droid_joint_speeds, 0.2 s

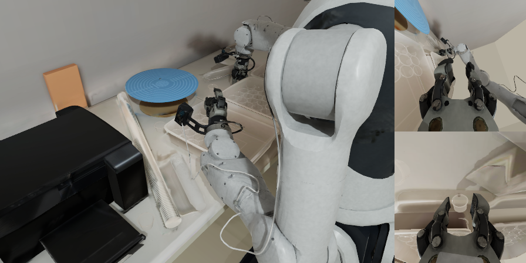R joints -27 -63 70 -27 -66 -14 69, 552 -474 28, 18 -7 -98, 0 -100 7, 48. L joints 92 -80 -59 -96 6 -26 -14, 376 -52 203, 63 -75 22, -32 2 95, 27. Camera -93 616 664, 51 -62 -59, -78 -63 0

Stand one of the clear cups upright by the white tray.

[0.03, 0.00, 0.00, 0.04, -0.01, -0.01, 0.00, 0.61, 0.00, 0.00, 0.00, 0.00, 0.00, 0.00, 0.00, 0.79]
